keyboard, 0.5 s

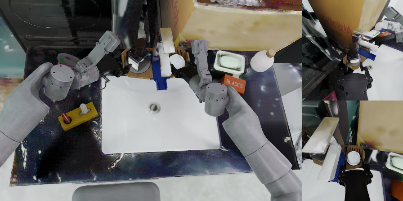R 214 799 442, -22 62 76, 96 1 27, 58. L -4 742 415, 63 51 59, 69 1 -73, 49. Camera 1012, 12 93 35, 99 -13 0

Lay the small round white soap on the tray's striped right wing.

R> d9 r13 s31 x1
